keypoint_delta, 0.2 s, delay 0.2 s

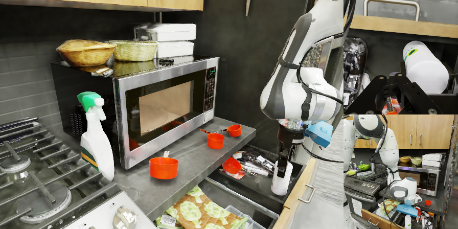R 380 459 625, 0 100 -3, -61 -3 -79, 52. Camera 451, 0 38 93, 100 -1 0

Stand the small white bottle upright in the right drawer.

R500534511474499475523502539
